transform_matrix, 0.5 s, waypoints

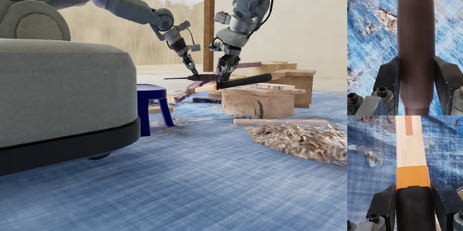R 470 -98 133, 8 41 -91, 98 13 15, 31. L 638 168 140, 44 -31 -84, -69 -71 -10, 26. Camera -425 -827 245, 66 72 -19, 74 -68 0
right matrix: -0.175 0.981 0.084 0.470 0.905 0.126 0.405 -0.098 0.387 0.147 -0.910 0.133; gripper: 0.031
left matrix: 0.573 -0.693 0.438 0.638 -0.628 -0.714 -0.309 0.168 0.526 -0.098 -0.845 0.140; gripper: 0.026

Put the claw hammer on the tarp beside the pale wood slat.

right matrix: 0.108 0.981 0.159 0.465 0.860 -0.173 0.480 -0.088 0.499 0.085 -0.863 0.082; gripper: 0.000
left matrix: 0.773 -0.375 0.511 0.658 -0.339 -0.926 -0.167 0.169 0.536 -0.044 -0.843 0.089; gripper: 0.000
